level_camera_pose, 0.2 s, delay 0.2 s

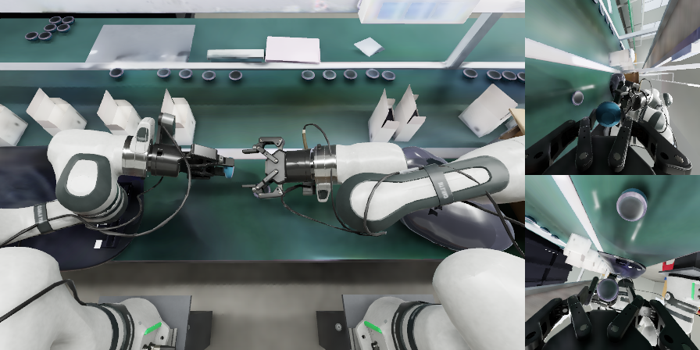R -47 532 294, -94 31 12, -1 33 -95, 85. L -84 528 296, 95 32 5, 32 -95 -6, 53. Camera 704, 0 89 46, 100 0 0
R488633323406531512499533405085 L479632324595532505532405494053

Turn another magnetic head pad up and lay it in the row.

R482631326407533514497531405084 L480631325595530506530405494013
